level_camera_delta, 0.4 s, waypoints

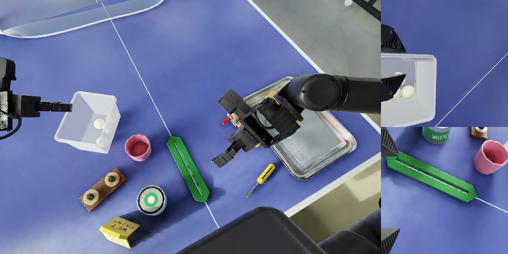R 96 657 219, -43 90 -9, 55 34 76, 108. L -415 590 357, 16 86 49, 98 -9 -17, 36. Camera 756, 0 90 43, 100 0 0

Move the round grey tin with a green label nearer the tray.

R444503459517462533499 L500500500500500500501
